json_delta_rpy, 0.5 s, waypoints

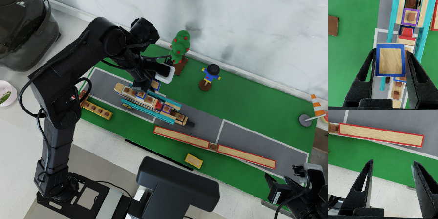R 251 -305 202, 51 11 -85, 21 -98 0, 49. L 396 135 209, 8 -40 -91, -100 -7 -6, 31. Camera 179 19 740, 27 10 -96, 35 -94 0

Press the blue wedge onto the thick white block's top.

{"right": {"position": {"x": 0.2, "y": 0.2, "z": 0.6}, "rotation": {"roll": 0.3, "pitch": 0.1, "yaw": 0.1}, "grip": 0.49}, "left": {"position": {"x": -23.0, "y": -3.5, "z": -27.1}, "rotation": {"roll": 1.2, "pitch": 2.8, "yaw": -5.9}, "grip": 0.00}}
